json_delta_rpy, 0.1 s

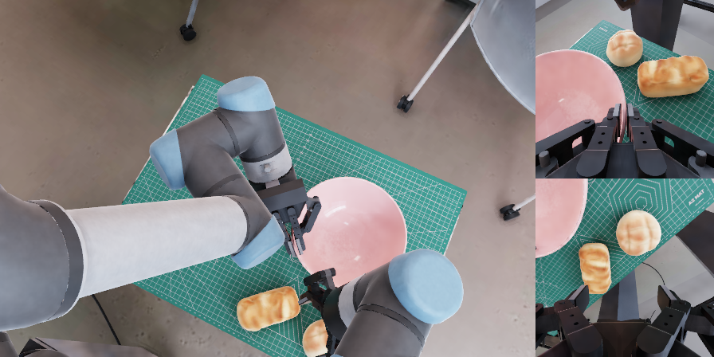R 297 -89 155, -24 24 -94, -71 -71 0, 76. L 411 -1 91, -40 -53 -75, -67 73 -16, 6. Camera 224 -47 951, 30 16 -94, 47 -88 0

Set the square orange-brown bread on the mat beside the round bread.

{"left": {"position": {"x": -0.1, "y": 4.0, "z": 0.7}, "grip": 0.00}}
